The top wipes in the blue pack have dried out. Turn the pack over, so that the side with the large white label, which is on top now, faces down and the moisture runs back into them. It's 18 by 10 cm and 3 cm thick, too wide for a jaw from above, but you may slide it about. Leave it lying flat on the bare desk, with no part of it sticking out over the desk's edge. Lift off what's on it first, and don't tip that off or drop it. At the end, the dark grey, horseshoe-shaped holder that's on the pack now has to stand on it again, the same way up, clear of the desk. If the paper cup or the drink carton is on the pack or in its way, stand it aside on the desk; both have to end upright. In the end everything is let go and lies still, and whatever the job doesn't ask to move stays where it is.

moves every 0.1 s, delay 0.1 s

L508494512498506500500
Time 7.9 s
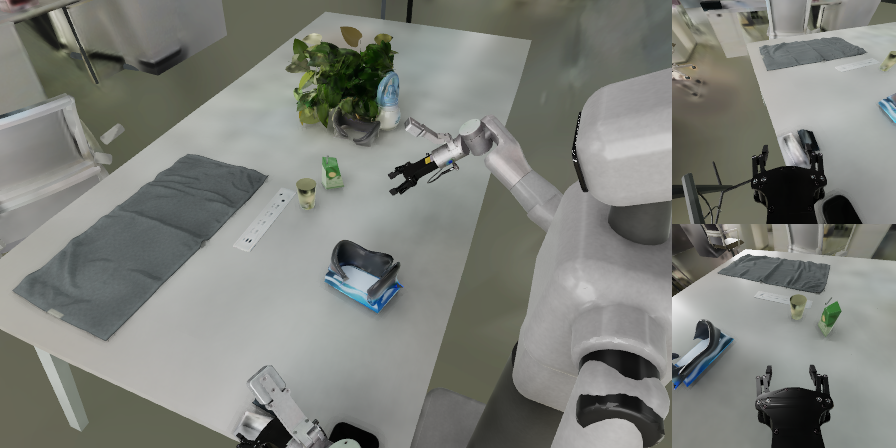C542 R536699512420559501502502600070e636683453 L464700341438557554565499576070e576694295

L516489523496512500500
L514488521496512501500
L513488521496512501492
L517486525495514501492
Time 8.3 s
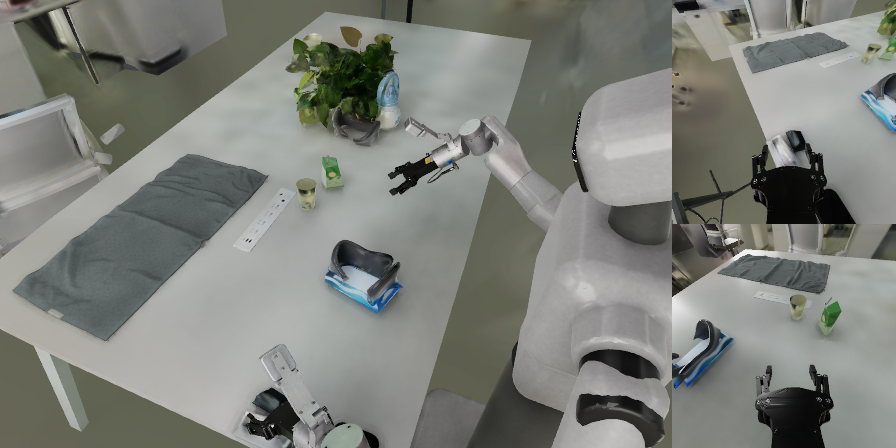C542 R536699512420559501502502600070e636683453 L470697349446560560575502566069e573692291

L514487521496511501494
L513488521496511501495
L517487525496514500500
L513487521496512501500
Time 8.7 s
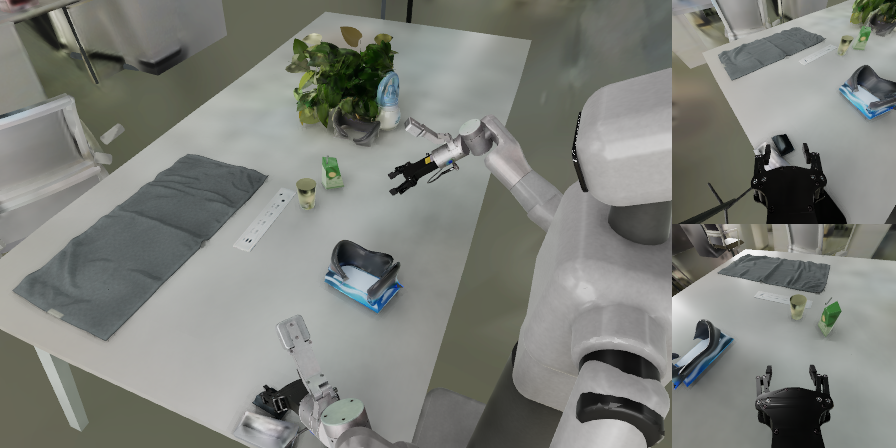C542 R536699512420559501502502600070e636683453 L477692360459563566587505549059e565688285

L513487521496511501495e475483483
L517487525496514501495e471479482
L512490518495511502500
L513491520495511501500
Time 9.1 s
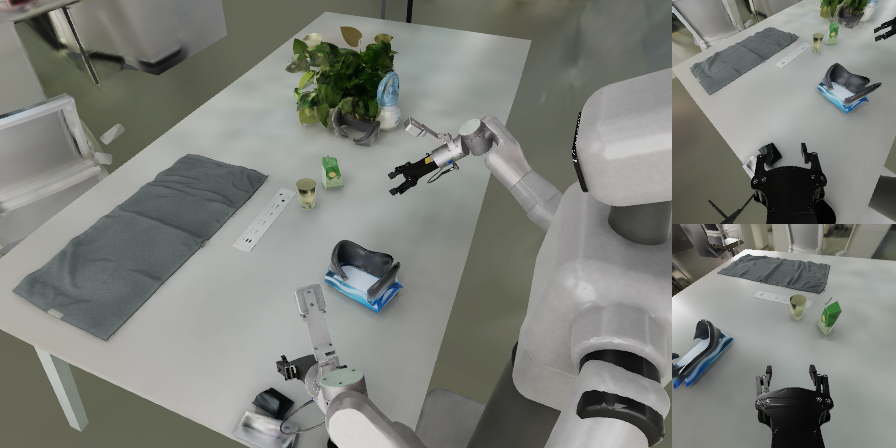C542 R536699512420559501502502600070e636683453 L483688368469566568593508535055e556682280

L518491526495514500500
L512492520497511501500e474480494
L512493520497511501494e473478494
L515496523494514501494
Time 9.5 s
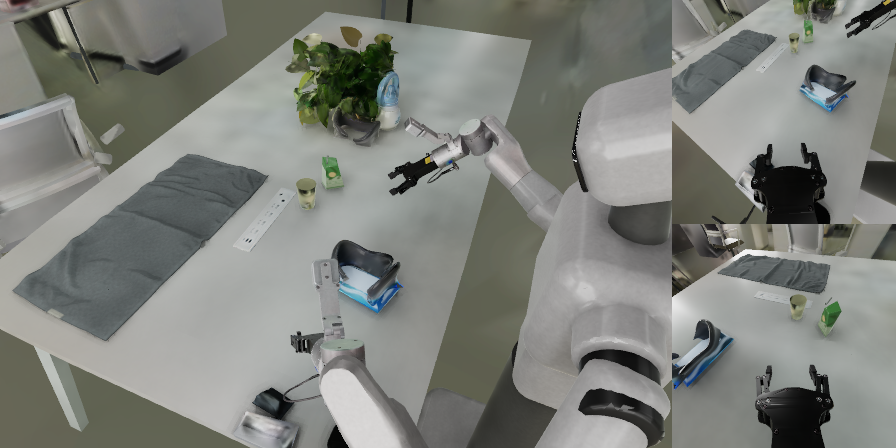C542 R536699512420559501502502600070e636683453 L489685377481569569598509519053e546676279

L512495519496511501500
L511496520496511501500
L516498525495514501500e471477509
L512497521497511501500e476478505
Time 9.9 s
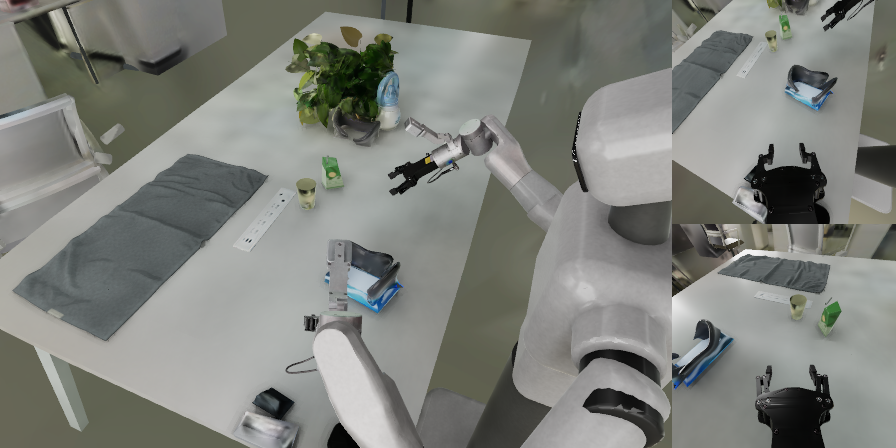C542 R536699512420559501502502600070e636683453 L498684388496574567600509497049e535669282

L509499518496511502500
L515502524495514501500
L513501521497511501500
L513502522497511501495e481482515
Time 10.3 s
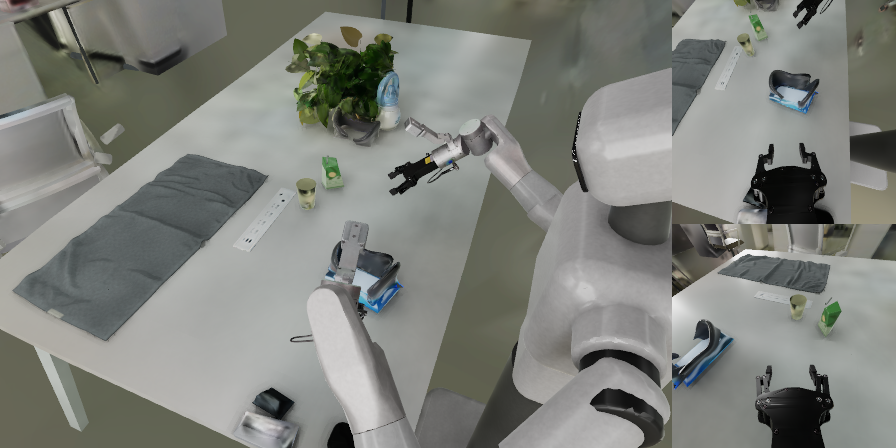C542 R536699512420559501502502600070e636683453 L503684396505578563598510480049e526662288

L516505526495514500495e477477521
L511503520496510501500
L512504520497510501500
L516509525496514500500
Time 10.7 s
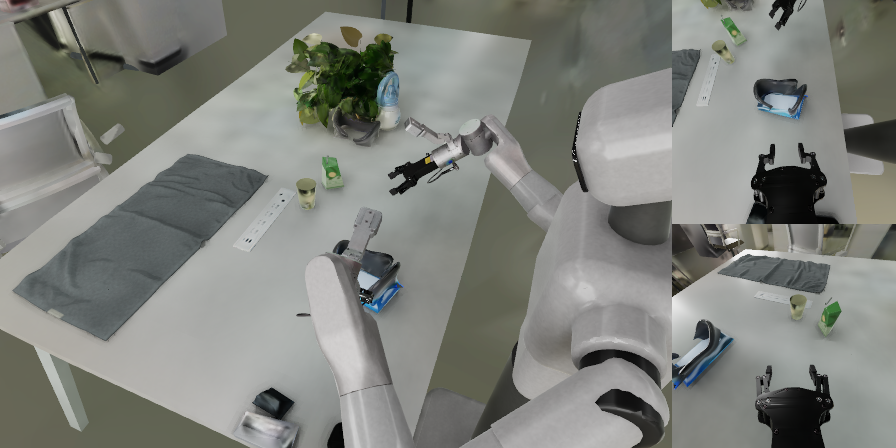C542 R536699512420559501502502600070e636683453 L508686404514581557593508464044e519656296

L514507522496512500500e485481523
L513507521496511501500e485477523
L513509524495513502500
L513508521497511501500
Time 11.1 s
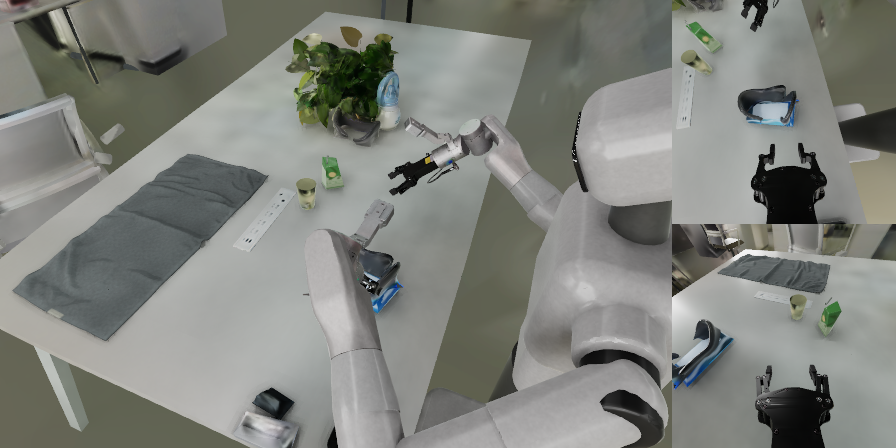C542 R536699512420559501502502600070e636683453 L514690412523584550586506449044e515651304

L513507521497510500500
L513509521496511500500e493480530
L514508521497511501500e493477530
L503504511498506502500
